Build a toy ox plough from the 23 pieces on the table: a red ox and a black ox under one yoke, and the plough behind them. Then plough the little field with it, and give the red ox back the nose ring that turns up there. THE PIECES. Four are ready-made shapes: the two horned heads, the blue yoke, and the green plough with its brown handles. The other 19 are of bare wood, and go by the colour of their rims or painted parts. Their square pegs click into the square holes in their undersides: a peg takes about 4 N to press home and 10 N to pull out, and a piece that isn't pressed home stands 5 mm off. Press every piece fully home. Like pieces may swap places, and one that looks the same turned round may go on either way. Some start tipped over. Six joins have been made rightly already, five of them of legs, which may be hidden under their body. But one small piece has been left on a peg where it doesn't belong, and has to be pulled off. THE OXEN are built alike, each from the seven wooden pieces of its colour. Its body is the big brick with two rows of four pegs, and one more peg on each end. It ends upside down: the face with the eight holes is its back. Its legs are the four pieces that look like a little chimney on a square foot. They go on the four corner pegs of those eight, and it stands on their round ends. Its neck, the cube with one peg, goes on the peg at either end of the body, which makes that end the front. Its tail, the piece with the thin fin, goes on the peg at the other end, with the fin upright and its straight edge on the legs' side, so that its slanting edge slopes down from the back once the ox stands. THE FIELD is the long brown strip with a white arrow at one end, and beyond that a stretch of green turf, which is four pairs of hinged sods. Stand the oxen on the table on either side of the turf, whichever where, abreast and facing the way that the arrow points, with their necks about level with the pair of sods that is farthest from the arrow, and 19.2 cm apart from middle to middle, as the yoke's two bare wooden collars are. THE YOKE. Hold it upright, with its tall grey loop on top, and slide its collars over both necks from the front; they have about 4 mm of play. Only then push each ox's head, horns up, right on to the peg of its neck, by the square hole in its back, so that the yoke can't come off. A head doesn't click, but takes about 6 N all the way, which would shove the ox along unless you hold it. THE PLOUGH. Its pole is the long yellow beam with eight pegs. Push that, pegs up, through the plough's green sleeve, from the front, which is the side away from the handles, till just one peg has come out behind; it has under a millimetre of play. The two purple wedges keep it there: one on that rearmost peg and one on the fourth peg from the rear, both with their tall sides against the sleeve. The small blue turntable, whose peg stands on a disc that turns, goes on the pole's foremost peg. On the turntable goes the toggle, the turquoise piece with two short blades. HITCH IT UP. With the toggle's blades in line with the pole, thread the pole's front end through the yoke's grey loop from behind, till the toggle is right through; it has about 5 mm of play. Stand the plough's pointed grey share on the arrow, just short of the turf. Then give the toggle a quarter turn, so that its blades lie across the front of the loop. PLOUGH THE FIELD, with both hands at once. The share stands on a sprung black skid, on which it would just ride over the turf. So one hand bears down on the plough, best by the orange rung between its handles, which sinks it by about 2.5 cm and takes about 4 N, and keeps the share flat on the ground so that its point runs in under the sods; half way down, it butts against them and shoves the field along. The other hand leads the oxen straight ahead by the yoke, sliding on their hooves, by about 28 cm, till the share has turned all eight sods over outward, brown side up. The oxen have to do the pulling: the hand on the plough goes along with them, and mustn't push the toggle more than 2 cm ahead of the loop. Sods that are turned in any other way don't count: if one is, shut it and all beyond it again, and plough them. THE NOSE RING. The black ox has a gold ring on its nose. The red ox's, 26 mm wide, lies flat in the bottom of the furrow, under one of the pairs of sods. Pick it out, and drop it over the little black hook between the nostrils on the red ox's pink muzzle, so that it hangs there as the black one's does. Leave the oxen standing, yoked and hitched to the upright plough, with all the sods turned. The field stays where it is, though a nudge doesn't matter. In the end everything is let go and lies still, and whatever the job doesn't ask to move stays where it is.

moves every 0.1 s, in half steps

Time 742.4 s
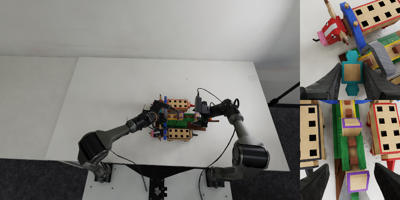C561 R559721345452587514510490599073 L511722352527583549591495458031

L499498508499454498500
L501498507499454498500
L501498507498454501500
L501498507498454501500
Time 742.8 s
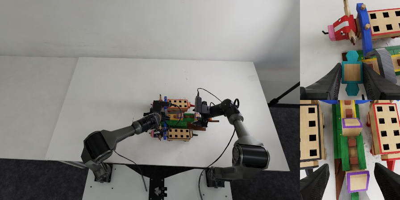C561 R559721345452587514510490599073 L510722353514583553598494484031

L501498507500470500500
L501498507500484500500
L502496506
L502498506
